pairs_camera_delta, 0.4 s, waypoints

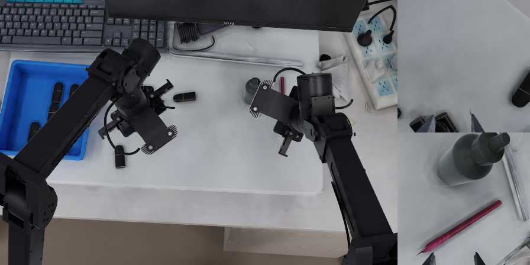R 188 -47 1117, -16 -18 97, 41 -91 -10, 31. L -111 -17 1104, 17 39 91, -81 58 -10, 29. Camera 1110, 0 -34 -94

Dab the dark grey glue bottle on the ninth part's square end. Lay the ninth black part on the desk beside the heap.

R: position x=-5 y=+3 z=-9 rotation rx=-1.8 ry=-13.2 rz=+35.4 grip=+7 | L: position x=-47 y=+31 z=-3 rotation rx=+1.0 ry=+1.8 rz=+21.1 grip=-1
